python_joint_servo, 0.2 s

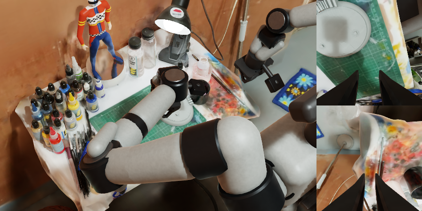R joints -65 68 -84 -103 -65 -38 -33, 350 -268 79, 14 -1 -99, 3 100 0, 15. L joints -51 33 -72 -114 -32 46 -78, 399 15 98, 4 1 -100, -90 44 -3, 32. Camera -152 451 1105, 46 -35 -81, -60 -80 0
right.servo_j([-1.132, 1.185, -1.472, -1.806, -1.134, -0.667, -0.581])
right.gripper.move(0.015)
left.servo_j([-0.884, 0.580, -1.253, -1.990, -0.564, 0.799, -1.365])
left.gripper.move(0.032)

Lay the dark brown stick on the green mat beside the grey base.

left.servo_j([-0.906, 0.718, -1.262, -2.048, -0.566, 0.569, -1.323])
left.gripper.move(0.045)
